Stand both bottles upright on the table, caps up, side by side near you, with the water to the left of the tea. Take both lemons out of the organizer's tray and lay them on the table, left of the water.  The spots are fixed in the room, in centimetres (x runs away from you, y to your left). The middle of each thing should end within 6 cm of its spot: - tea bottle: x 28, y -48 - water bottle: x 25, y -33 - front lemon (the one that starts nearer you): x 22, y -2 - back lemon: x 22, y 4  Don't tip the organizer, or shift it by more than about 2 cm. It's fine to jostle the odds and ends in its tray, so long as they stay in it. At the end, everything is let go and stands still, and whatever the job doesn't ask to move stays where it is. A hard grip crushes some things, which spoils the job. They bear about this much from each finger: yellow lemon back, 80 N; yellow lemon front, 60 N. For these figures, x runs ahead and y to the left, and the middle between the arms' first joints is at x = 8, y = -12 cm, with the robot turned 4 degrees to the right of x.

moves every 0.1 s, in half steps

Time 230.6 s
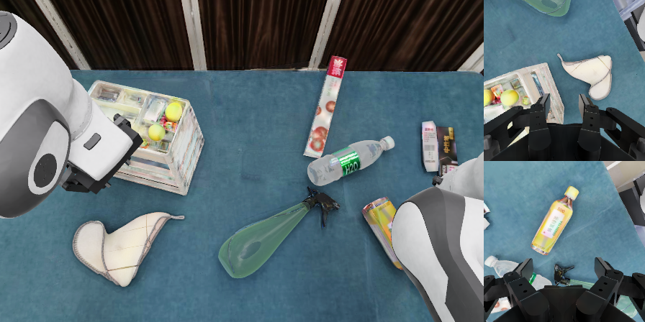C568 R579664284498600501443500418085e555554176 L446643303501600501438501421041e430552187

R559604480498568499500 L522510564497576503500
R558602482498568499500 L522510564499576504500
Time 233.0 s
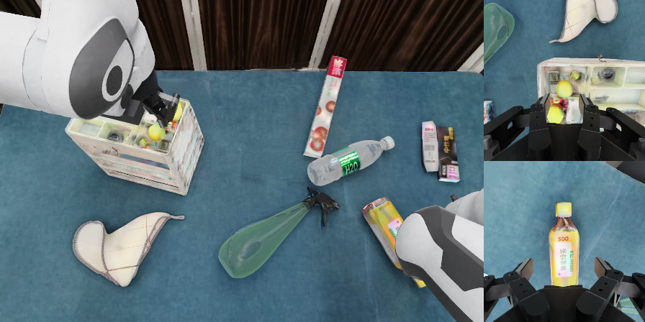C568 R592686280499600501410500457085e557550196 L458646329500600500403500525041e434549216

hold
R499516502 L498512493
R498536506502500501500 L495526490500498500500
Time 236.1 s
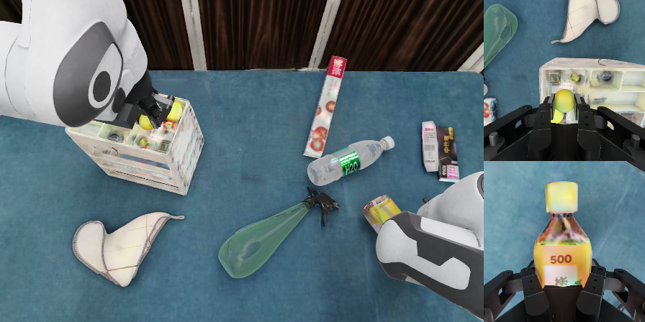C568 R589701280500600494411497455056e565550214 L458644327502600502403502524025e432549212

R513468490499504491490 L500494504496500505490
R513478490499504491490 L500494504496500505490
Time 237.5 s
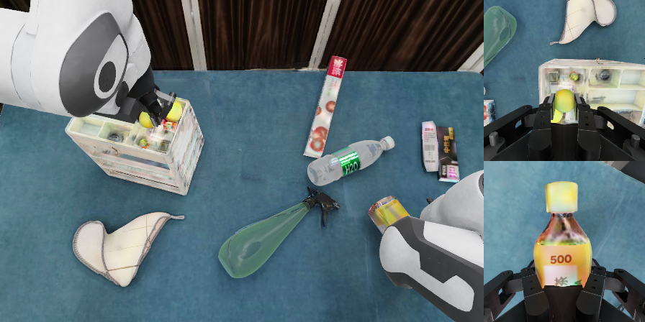C568 R591696278504600492410501456056e562549208 L458643328500600500403500524025e434549214

R500502504
R500502504
R500502504
R500502504
R500502504
R500502504
R500502504
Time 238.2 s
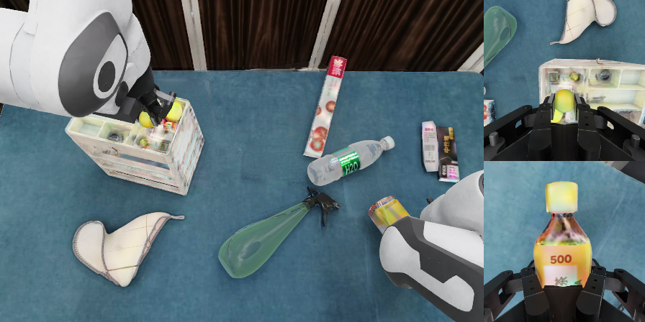C568 R591696278504600492410501456056e562549208 L458643328500600500403500524025e433549214

R500502504
R500502504
R500502504
R501496498493500495490 L508502475497504501490
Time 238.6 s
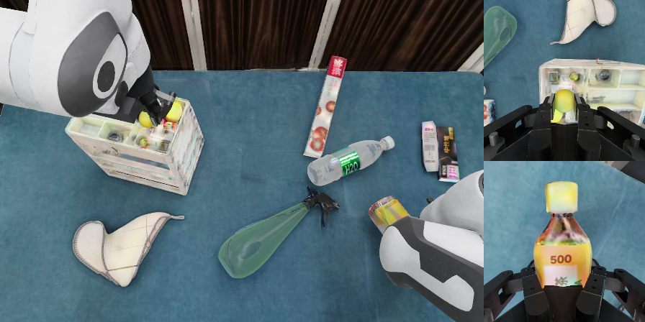C568 R591696278504600492410501456056e562549209 L458643328500600500403500525025e433549214

R501488492484498492490 L514500452494508504490
R499478480470498484490 L527498408489514506490
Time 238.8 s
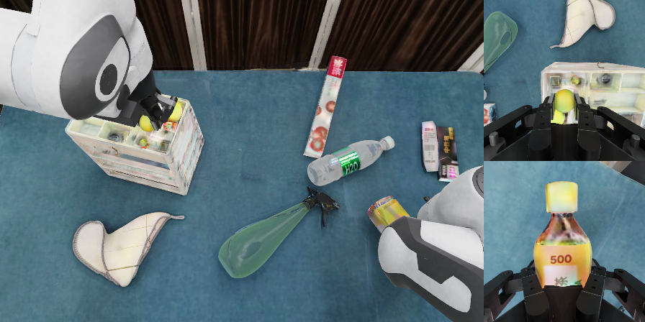C568 R590696278507599489411501455056e562549209 L459643324498600497404499527025e433549212

R501466470457500477490 L538496373486520508490
R503458465447500471490 L547498345484524509490
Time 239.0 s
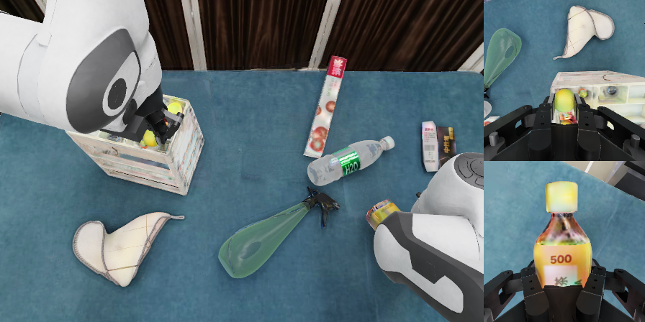C568 R590695276511598482411501454056e561549209 L461643318496600494405498530025e433549210

R506452464442500467490 L549502328483526511490
R506452462438500465490 L548524326483528511490
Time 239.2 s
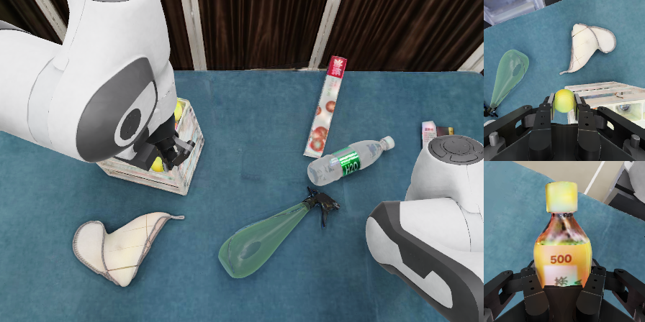C568 R590691274519593469412502453056e560549210 L465642306493599489407497536025e431549204

R504456463436500467490 L545546329483530511490
R502460462434498466490 L539580344481532510490
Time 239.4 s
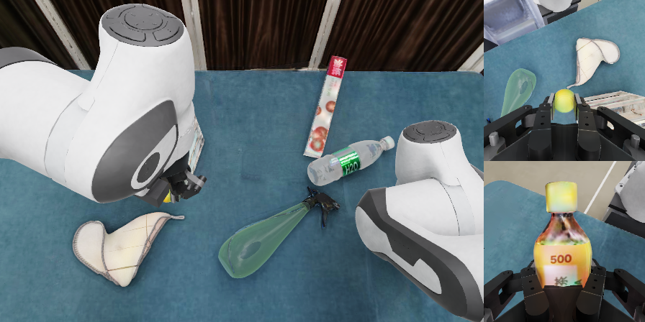C568 R590687270529583453412503452056e560550215 L470645291487598484411496546025e428550197

R499462463432498465490 L535604353479530511490
R499464463432498465490 L534624367479530509490
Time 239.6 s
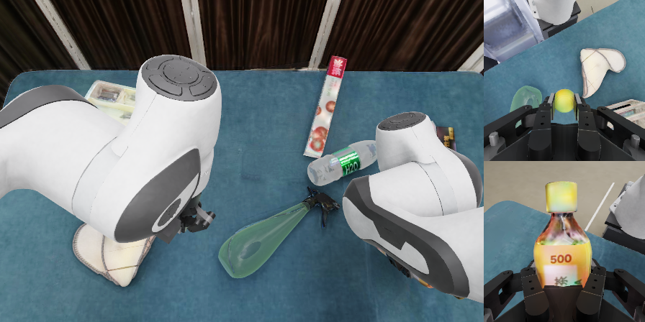C568 R590684267536572441413503451056e562551222 L472652279481596480416494553025e427551195

R499464463430498464490 L536636379477528508490
R499464463430498464490 L541644389478528507490
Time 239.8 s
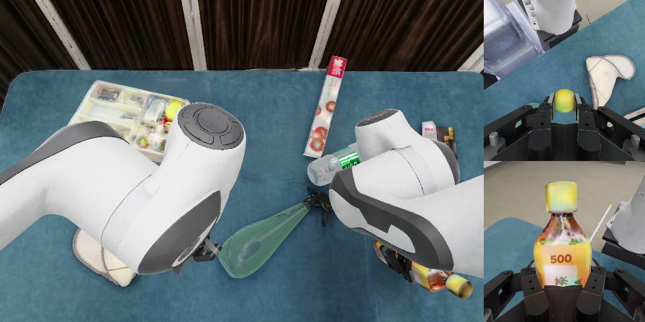C568 R590682264542559431414503450056e563553230 L473662270475594476420494560025e428551196

R499464463428498464490 L543650394478528507490
R497472464430498464490 L540652402479526505490
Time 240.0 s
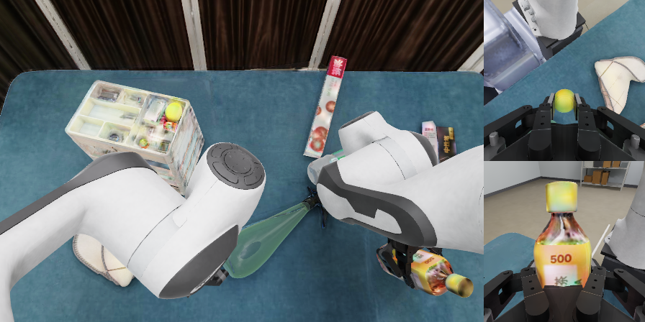C568 R590680261547544423414502449056e564557238 L475672262471592474425495566025e430550199

R497478464431498463490 L537652405479524505490
R497510473445500470490 L522646421482516502490
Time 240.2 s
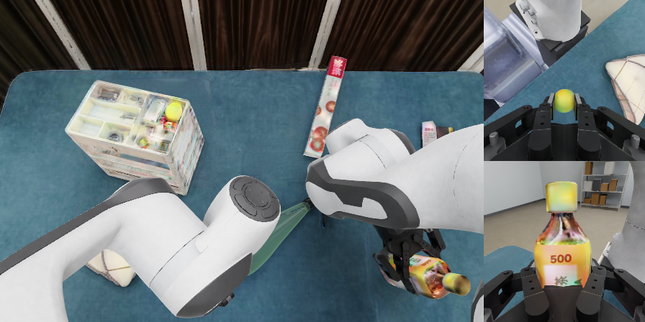C568 R589680259550529419415501448056e565562247 L477682255467590472430496571025e435549204

R500540483457500477490 L511642433485512501490
R502544490472500485490 L498632450490506498490
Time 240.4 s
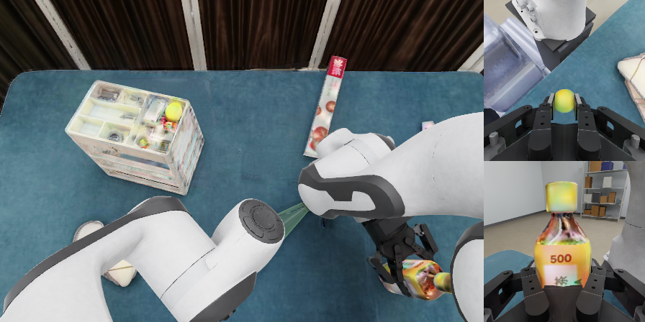C568 R589685258552521417415501447056e567567255 L477692250464589471432497574025e440549210

R505532491478502489490 L491624458493502497490
R507512494484502492490 L494602472495498496490
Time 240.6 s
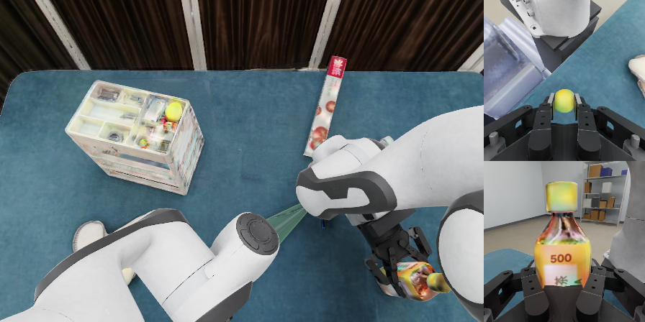C568 R589688258552517416415500447056e567571260 L475700247464588470433498574025e445550216

R506502496488502493490 L499582480
R507502494491500495490 L505560491
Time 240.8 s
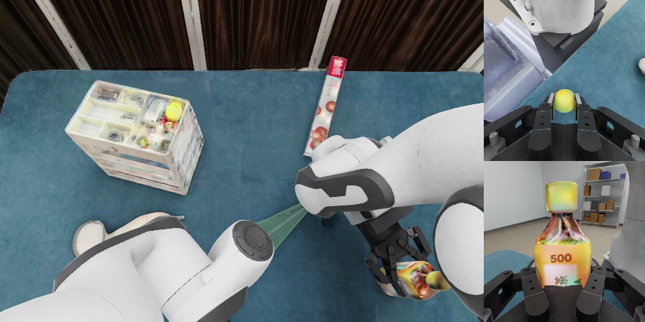C568 R589688258552516416415500448056e568572261 L474706245464588469433499574025e449551220

R507502494493500495490 L509546499
R507500494493500497490 L510532502
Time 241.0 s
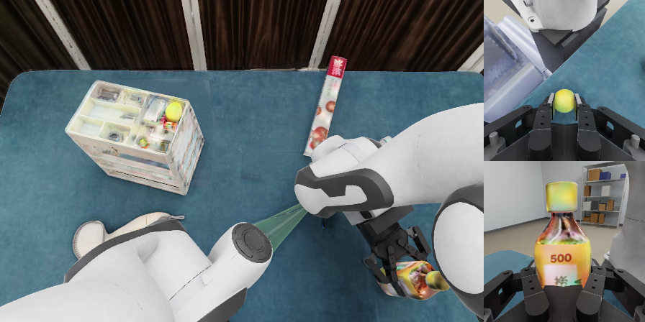C568 R589688258552515416415500448056e567572261 L474708244464588468433499574025e451552222

R507500494493500497490 L509522504
R507500494493502497490 L509516505
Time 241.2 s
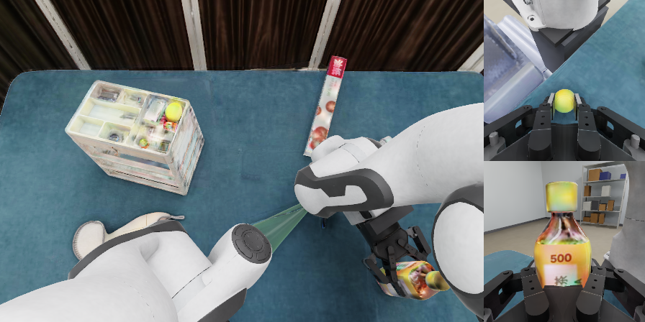C568 R589688258552515416415500448056e567572261 L474709244465588468433500574025e452552223

R507500494493502497490 L510514506
R507500494493500497490 L509510505
